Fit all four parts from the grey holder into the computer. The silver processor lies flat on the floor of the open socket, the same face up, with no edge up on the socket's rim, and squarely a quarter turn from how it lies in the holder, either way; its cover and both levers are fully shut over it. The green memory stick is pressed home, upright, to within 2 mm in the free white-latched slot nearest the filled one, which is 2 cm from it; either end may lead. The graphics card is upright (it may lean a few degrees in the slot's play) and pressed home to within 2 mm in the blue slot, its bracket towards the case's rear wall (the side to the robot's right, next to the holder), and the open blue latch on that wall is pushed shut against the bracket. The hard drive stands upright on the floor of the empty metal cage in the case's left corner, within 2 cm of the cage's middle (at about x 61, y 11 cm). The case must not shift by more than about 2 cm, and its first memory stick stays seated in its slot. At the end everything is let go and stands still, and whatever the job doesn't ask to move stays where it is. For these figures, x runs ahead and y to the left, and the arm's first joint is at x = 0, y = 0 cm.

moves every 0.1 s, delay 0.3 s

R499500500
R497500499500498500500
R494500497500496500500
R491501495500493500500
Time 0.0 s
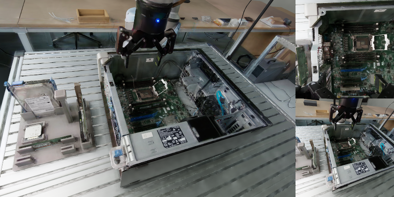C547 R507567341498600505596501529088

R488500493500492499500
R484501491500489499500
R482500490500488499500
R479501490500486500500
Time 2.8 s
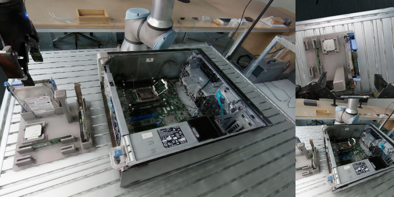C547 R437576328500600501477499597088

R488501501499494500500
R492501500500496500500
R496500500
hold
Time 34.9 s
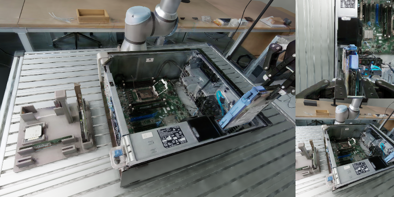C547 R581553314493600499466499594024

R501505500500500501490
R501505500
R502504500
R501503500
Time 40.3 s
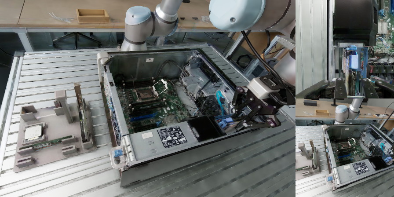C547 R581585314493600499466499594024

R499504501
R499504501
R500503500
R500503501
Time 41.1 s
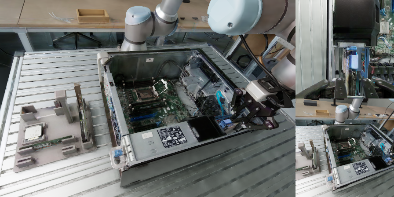C547 R581587313492600499466499594024

R500502501
R500502501
R500502501
R500502501
R500501501500500500514
R500501501500500500508
R500500501500500500508
hold
R499484502
R499468501
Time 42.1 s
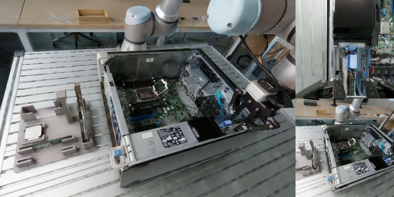C547 R581587313493600498466499594032

R489453498500500500525
R479451494500500500525
R470457492500500500524
R469465492500500500510
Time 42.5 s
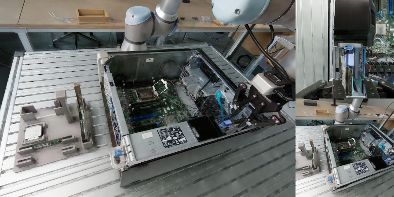C547 R581580314492600499466499594033

R479482495
R491492498
hold
hold
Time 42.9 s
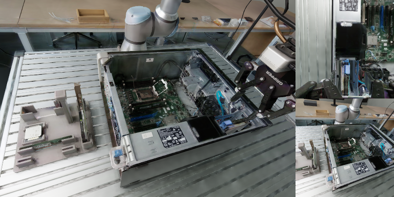C547 R573567311492600499466499594057

R493500497500502500500
R477501489500507500500
R452503477500516499500
R426506468500524499500
R402509464499531498500
R383511466499536498500
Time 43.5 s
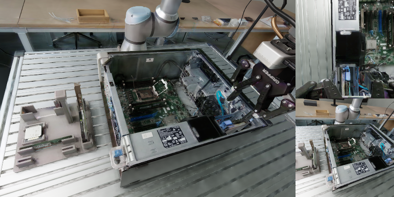C547 R566565308492600499472499596057

R368511472499541498500
R358509482499543498500
R352511494499544498500
R352512507499544498500
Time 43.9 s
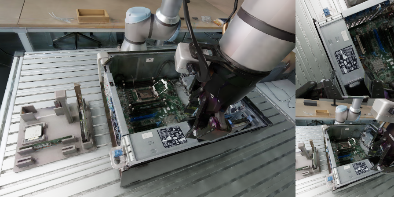C547 R529568295495600500511500599057

R358512519499543498500
R370511529499540498500
R386509535499535498500
R407507535499529499500
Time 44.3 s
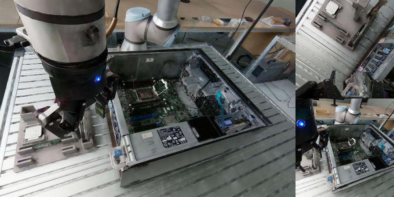C547 R476571293497600501562501578057

R431506530499522499500
R459505520500514499500
R482503510500506499500
R496502503
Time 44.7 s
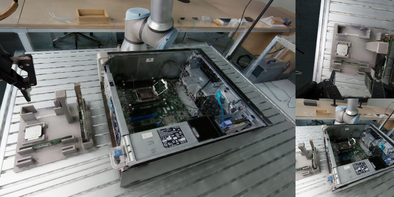C547 R436574304499600500589500545057

hold
hold
hold
R499512499
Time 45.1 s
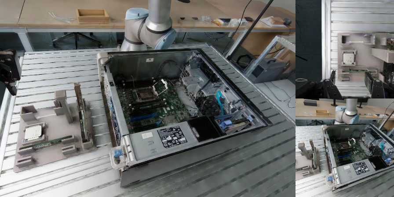C547 R428575307500600500593500537057

R498542496
R500579495
R504601499500499500500
R509596504
R509568506
R506532503
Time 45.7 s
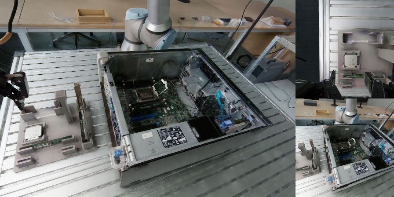C547 R428593306500600500593500537057

R502508500
hold
hold
hold
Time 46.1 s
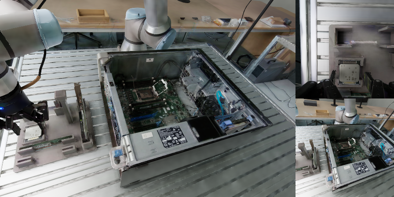C547 R430615308500600500593500538057

R501502500500500500491
R500504500500500500491
R500505500500500500491
R500505501
R500503501
R500503501
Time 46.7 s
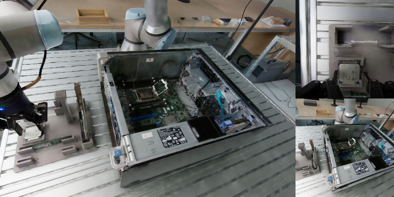C547 R430615308500600500593500538048

R500503500
R500504501501499499500
R500504501
R499503501
